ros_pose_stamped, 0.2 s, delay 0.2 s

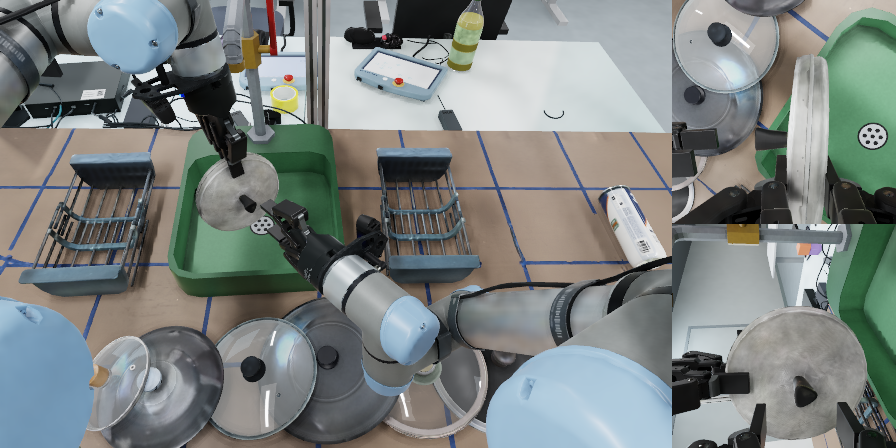R 443 74 303, 75 64 -18, -14 -11 -98, 50. L 523 141 344, -15 -12 -98, 79 58 -20, 23. Camera -11 -5 869, 62 -4 -79, -2 -100 3
right_pose: {position: {x: 0.4433, y: 0.0739, z: 0.3028}, orientation: {x: -0.694, y: 0.326, z: -0.267, w: 0.584}}
right_gripper: {position: 0.0501}
left_pose: {position: {x: 0.5228, y: 0.1408, z: 0.3438}, orientation: {x: -0.449, y: -0.888, z: 0.090, w: 0.041}}
left_gripper: {position: 0.0228}

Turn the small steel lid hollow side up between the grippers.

right_pose: {position: {x: 0.4390, y: 0.0783, z: 0.3044}, orientation: {x: -0.692, y: 0.331, z: -0.279, w: 0.577}}
right_gripper: {position: 0.0500}
left_pose: {position: {x: 0.5192, y: 0.1412, z: 0.3480}, orientation: {x: -0.432, y: -0.892, z: 0.119, w: 0.056}}
left_gripper: {position: 0.0001}
